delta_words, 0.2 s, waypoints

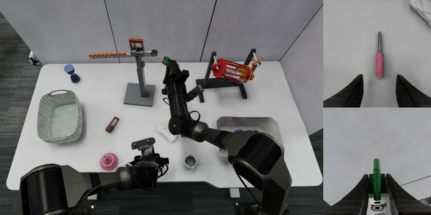R 34 595 473, -11 -11 99, -47 88 4, 17. L -55 796 196, -6 91 41, 99 0 13, 37. Camera 857, 0 89 46, 100 0 0

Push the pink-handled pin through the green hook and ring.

R right 0 close 17 L right 0 tipaway 0 open 1
